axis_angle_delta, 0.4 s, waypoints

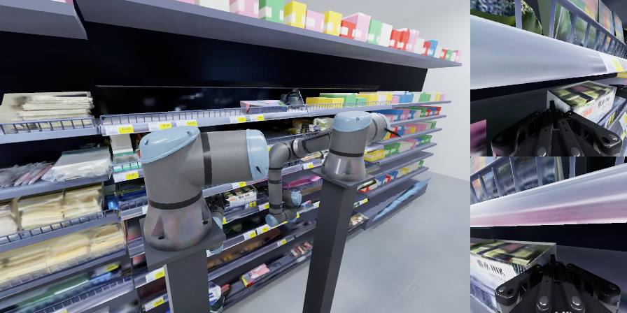R 597 -335 92, 93 37 -9, 36 -93 -3, 0. L 585 -67 94, 85 -53 -8, -53 -85 5, 0. Camera -396 392 732, 82 -47 -31, -50 -87 0

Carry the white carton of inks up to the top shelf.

right position: -0.3 0.5 2.6; rotation: 0.06 -0.40 0.92 0.8
left position: -0.5 -0.4 2.6; rotation: -0.24 -0.35 -0.91 0.6; gripper: 0.0
